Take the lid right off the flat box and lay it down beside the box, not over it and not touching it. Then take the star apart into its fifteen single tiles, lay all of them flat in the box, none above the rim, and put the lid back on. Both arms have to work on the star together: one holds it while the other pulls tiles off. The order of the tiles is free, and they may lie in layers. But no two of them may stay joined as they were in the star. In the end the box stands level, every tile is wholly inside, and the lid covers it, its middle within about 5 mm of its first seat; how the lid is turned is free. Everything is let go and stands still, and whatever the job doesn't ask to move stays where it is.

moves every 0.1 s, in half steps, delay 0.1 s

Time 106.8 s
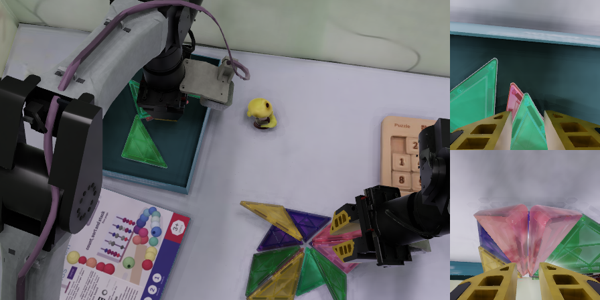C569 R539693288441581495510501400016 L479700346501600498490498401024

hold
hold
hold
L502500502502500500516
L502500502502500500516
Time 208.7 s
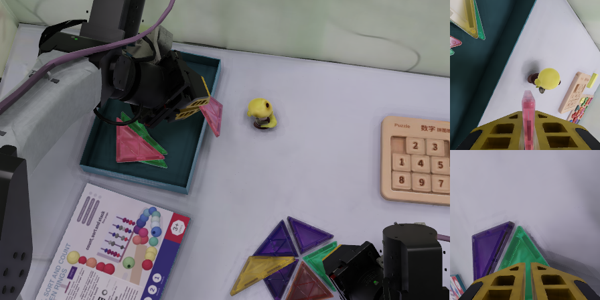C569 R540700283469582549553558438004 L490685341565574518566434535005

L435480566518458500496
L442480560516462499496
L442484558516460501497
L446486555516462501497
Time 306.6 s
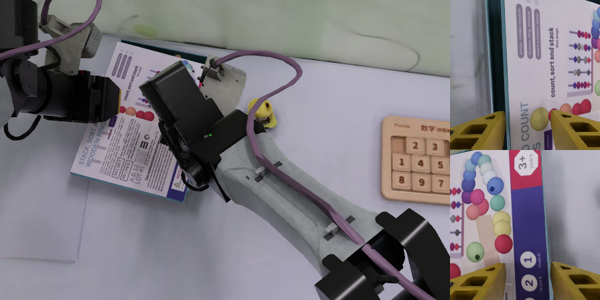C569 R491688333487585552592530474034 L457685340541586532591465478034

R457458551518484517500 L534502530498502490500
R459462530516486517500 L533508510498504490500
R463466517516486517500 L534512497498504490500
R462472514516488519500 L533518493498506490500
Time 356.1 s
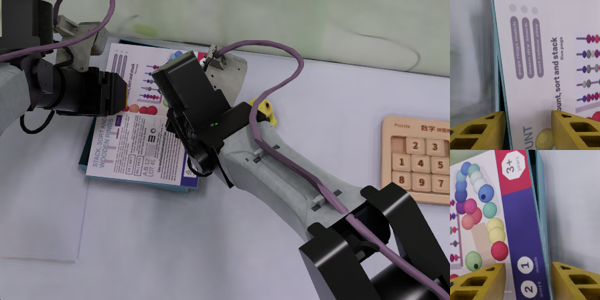C569 R492694339486583555592531477034 L457694346539586533592465481034

R488498500 L503496504
R487498498 L505496503
R492498500 L503496504
R494498499 L504496501
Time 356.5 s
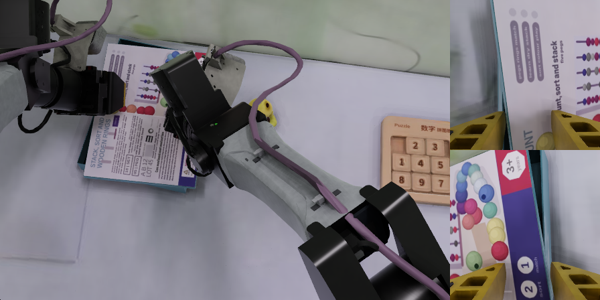C569 R490694339484582554592533478034 L456693346539586534592466482034

L506496499
L507500497
L507500497
L507500497
L507500497
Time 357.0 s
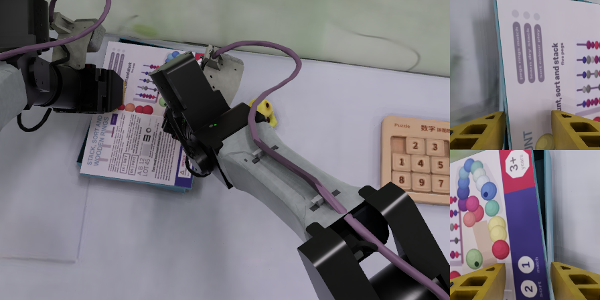C569 R490694339483582554592533479034 L456693347539585535592466481034

L507500497
L506500497
L506500497
L506500497
L506500497
L506500497
R516502499499502496500 L494500501500498502500
R530508496497506493500 L485500505501496506500
R544512494496508489500 L471500508502494508500
R557516491493510485500 L460500512504492511500
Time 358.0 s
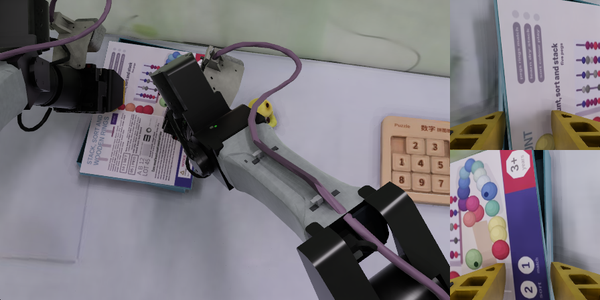C569 R490694339483582555592533479034 L456693347539585535592466481034

R559514489493508485500 L454502513502492510500
R563510488491508485500 L447502512502492510500
R552502496493502487500 L455502511500488508500
R545496503494496489500 L460508504497486507500
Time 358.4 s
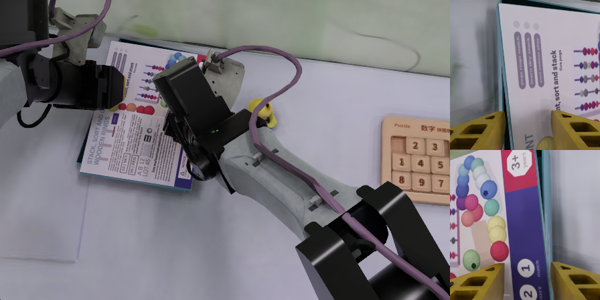C569 R490695339482581555592534479034 L456692348539585536592466479034

R542494508494494491500 L465510499495484505500
R539494511494494491500 L467510498494482503500
R535492512494494491500 L469510498494482503500
R529490513497494493500 L471512499494482503500
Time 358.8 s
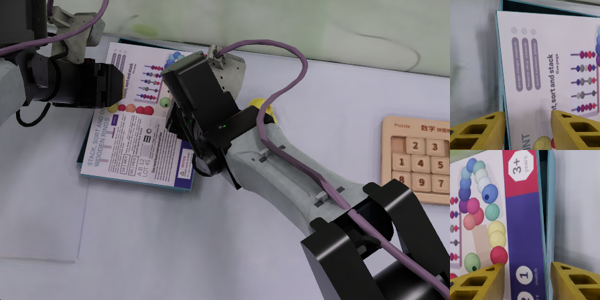C569 R490695340478581554592536484034 L456691348540584536592465480034

R527492513497494493500 L473512499494482503500
R523492516497494493500 L473512499494482503500
R521492516497496493500 L473512499495484505500
R523496512497500493500 L473512497495486505500
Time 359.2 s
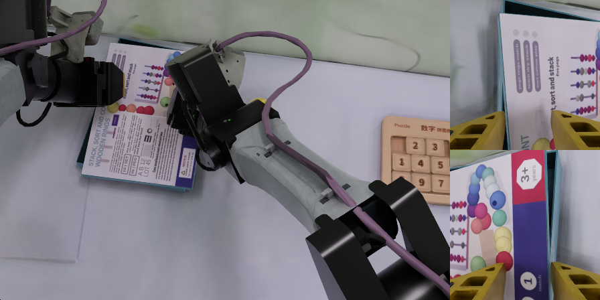C569 R491693342475580554592536488034 L456691349540584537592464483034

R525504503495502493500 L473512495495486505500
R524510499492502491500 L473512495495488505500
R524510499492502491500 L473512495497488505500
R524510499492502491500 L473512495497488507500
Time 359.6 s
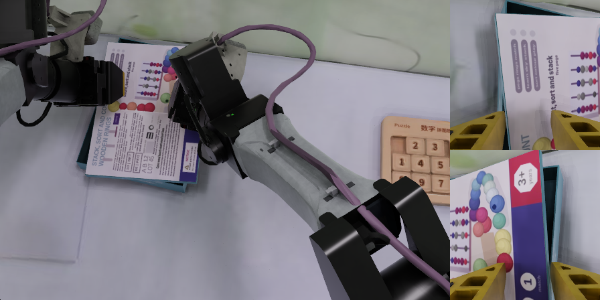C569 R491692344475579555592537489034 L456691349540584537592463485034

R522510498492502491500 L475512495497490507500
R519512494493502493500 L477508496497492507500
R519514494495502493500 L482502500499494506500
R517514495495502495500 L484502501501496504500
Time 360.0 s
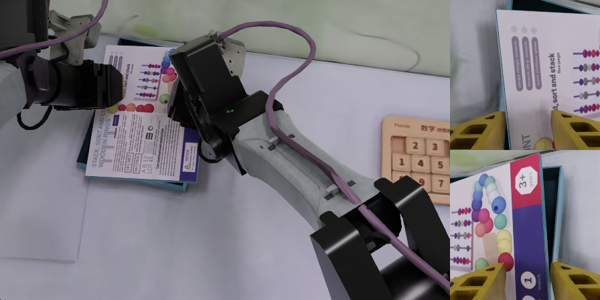C569 R491692344475581554593536490034 L455693348538585537592464487034

R515512495497502494500 L486500501
R511510496 L492498502
R507508497 L496496503
R506506497 L500496502
